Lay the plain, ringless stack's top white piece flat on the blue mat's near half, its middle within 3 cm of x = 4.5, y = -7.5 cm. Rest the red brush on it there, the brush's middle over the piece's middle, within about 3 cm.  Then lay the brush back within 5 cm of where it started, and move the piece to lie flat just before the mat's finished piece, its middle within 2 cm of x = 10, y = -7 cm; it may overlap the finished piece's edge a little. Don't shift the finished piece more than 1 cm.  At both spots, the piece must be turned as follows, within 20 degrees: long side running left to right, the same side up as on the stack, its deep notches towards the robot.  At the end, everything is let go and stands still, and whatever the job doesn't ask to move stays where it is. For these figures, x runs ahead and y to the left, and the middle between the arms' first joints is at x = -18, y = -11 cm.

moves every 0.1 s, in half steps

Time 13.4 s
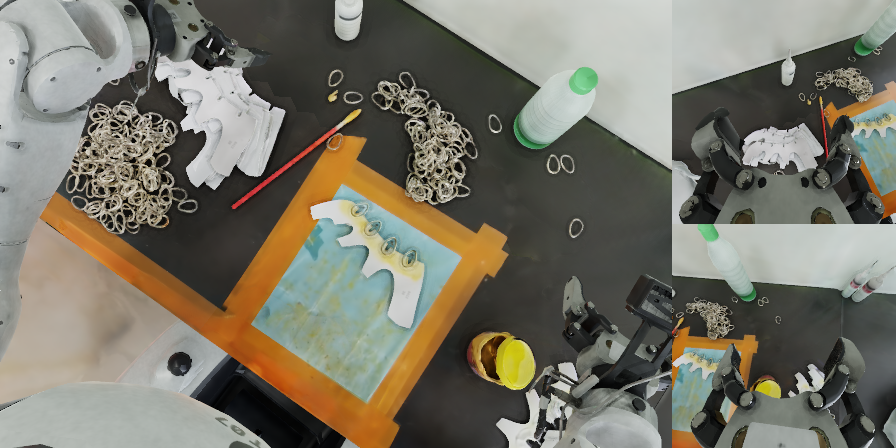C582 R582682258539557573588499453121e523677151 L472682346565560546559498419120e396670251

L499502498501504502500
L497504500501506504500
L492508499500512507500
L490510497502518510500
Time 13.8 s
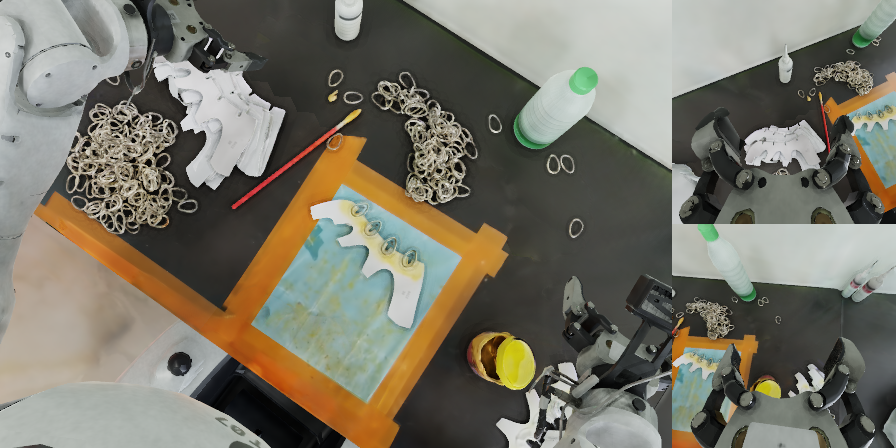C582 R582682258539557573588499453121e523677151 L471683345566562542553501415120e394669253

L486514498503524515493
L485518496503528518493
L483518497504530519492
L483518497504532519495
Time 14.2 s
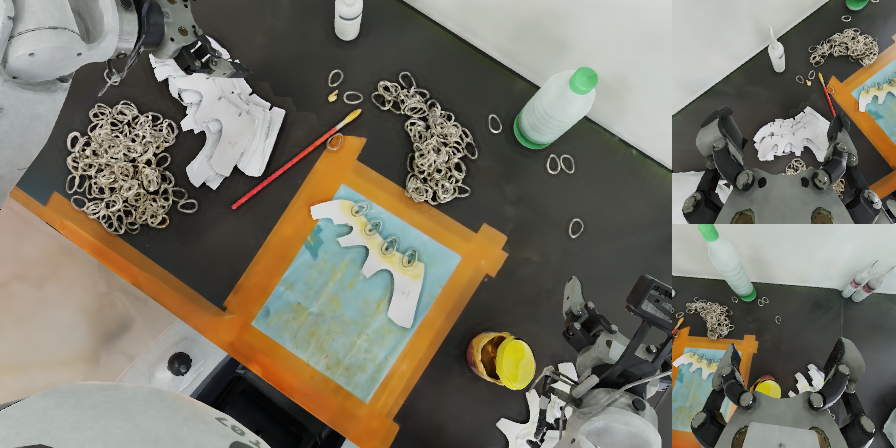C582 R582682258539557573588499453121e523677151 L468687343566569530533508406112e388665260

L482520498504532519493
L482520498504530519495e448448554
L483520497504530519493e444440556
L478524493503532522495
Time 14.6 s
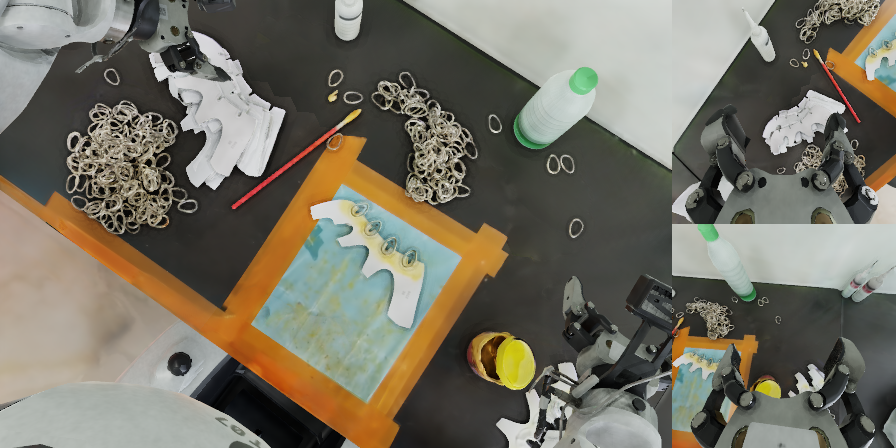C582 R582682258539557573588499453121e523677151 L465690343562576519513514402105e380657269

L481524494502532520493
L483518497504532519495e475446552
L483518497504532519493e475440552
L479520495503532522495
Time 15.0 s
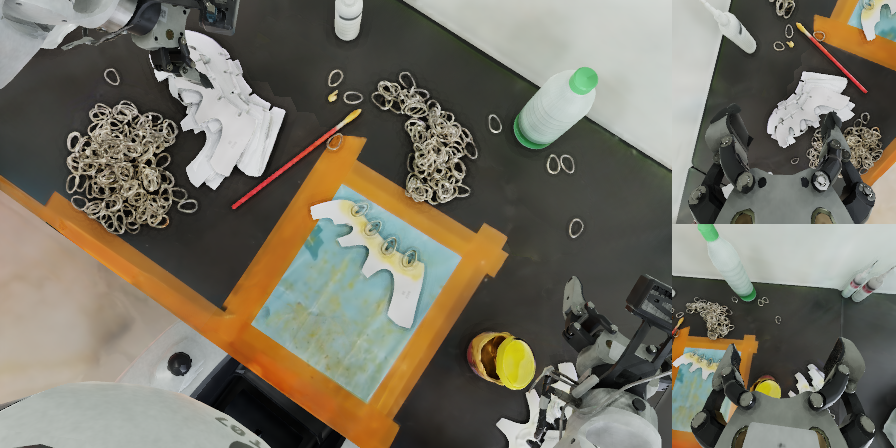C582 R582682258539557573588499453121e523677151 L461695340553585505483516403097e375645280

L480520497505532521493
L479520498505534521495e478382569
L474522498503532522493e496384567
L474520501505530524495
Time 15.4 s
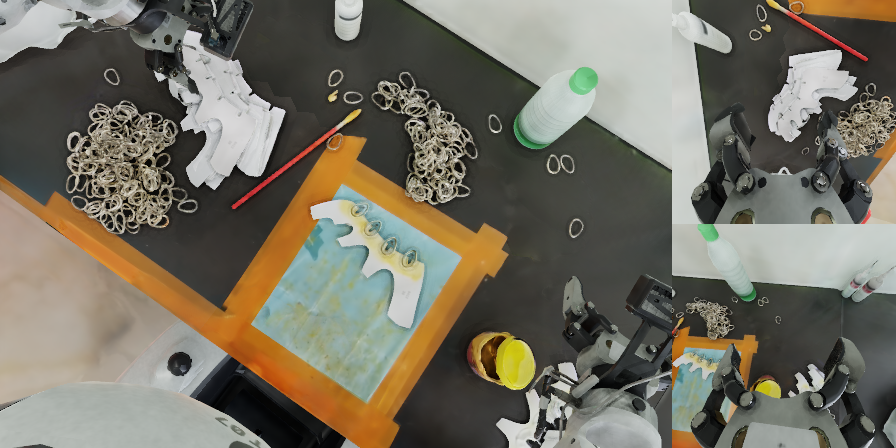C582 R582682258539557573588499453121e523677151 L458699339541591496459514410089e373625292

L477518502506532523493
L478514501507534520495
L477514502505534521493
L474516501506536523495e546424541
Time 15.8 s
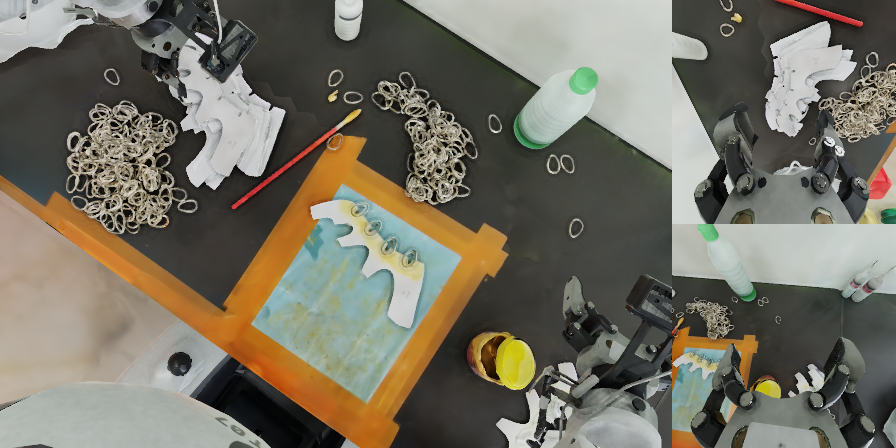C582 R582682258539557573588499453121e523677151 L454703337528595490439510421081e379612301

L472516505507538524494e551430538
L472516505507540524500e556438534
L476512507506534523493
L483508507505526518495
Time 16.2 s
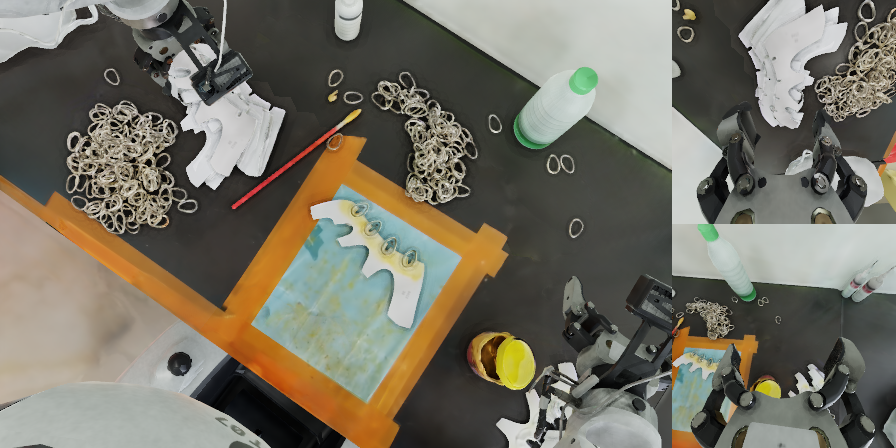C582 R582682258539557573588499453121e523677151 L450707337512599489422502438075e388602306

L490508502504520512500
L490508500502516510500
L489508498502518510500
L493506500501516509500
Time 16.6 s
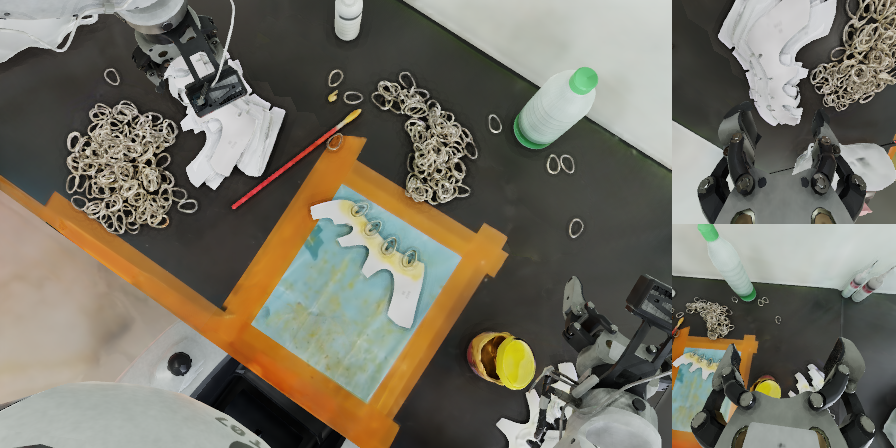C582 R582682258539557573588499453121e523677151 L448709337501599490413496451073e393599308

L494506499503512508495e529478509
L494506502503510508495e530476508
L496502501501506504500
hold
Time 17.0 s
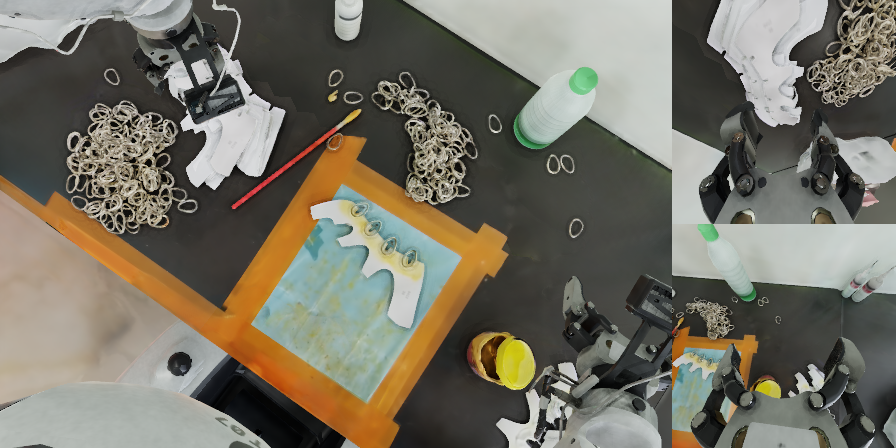C582 R582682258539557573588499453121e523677151 L447710336497599490411493456069e398596310

L498498504
L500498503
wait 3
L497510510
L494522516
L489538522
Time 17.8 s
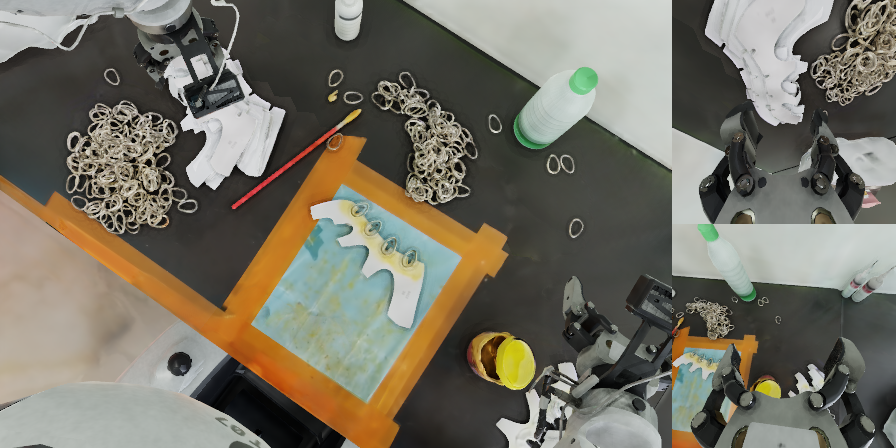C582 R582682258539557573588499453121e523677151 L446711339498600491411494456069e398597310

L486544522e539504510
L485536518501500502500e537498508
L488530511
L497526507
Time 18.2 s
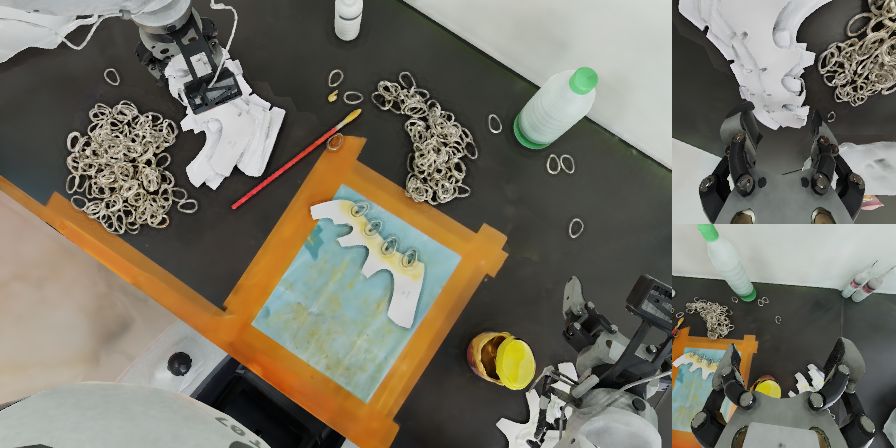C582 R582682258539557573588499453121e523677151 L445719343498600492410494456069e405598312

L497526500
L497522500
L500518500e524500503
L502512499e524494503
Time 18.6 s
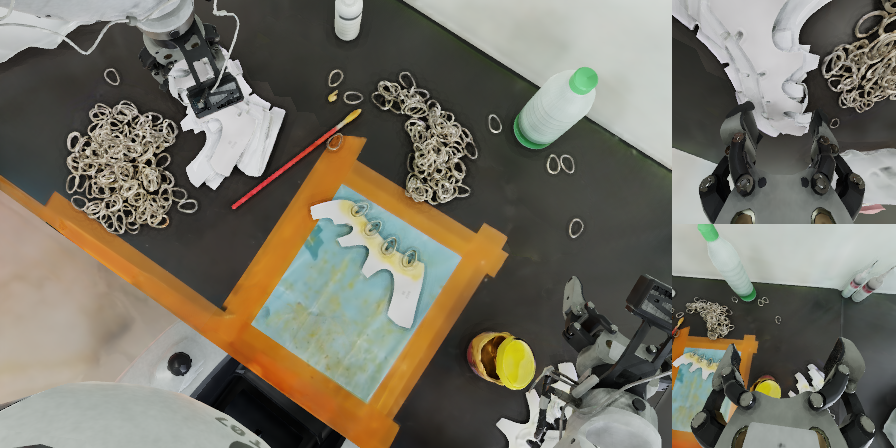C582 R582682258539557573588499453121e523677151 L444723343498600491411494455069e408600312

L497508502
L498510501
L500516497
L499514496
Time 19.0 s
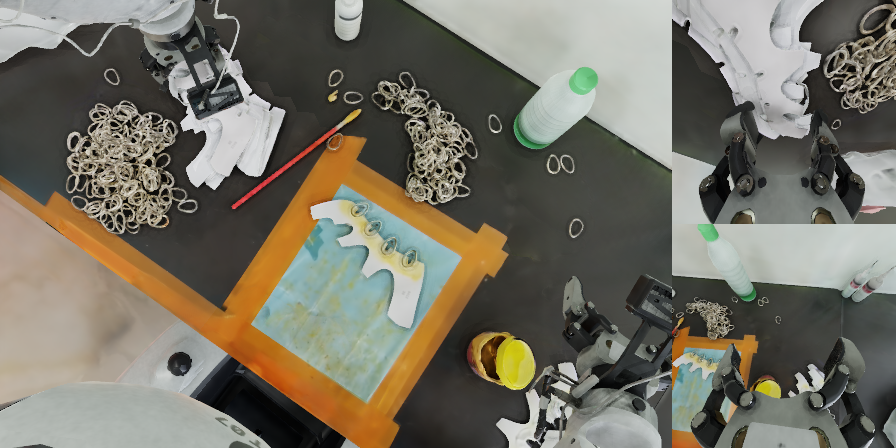C582 R582682258539557573588499453121e523677151 L444725343497600492411494456069e410600312

L500508497
Le513496501
L502502499499500498460e511494502
L500498503500502500460
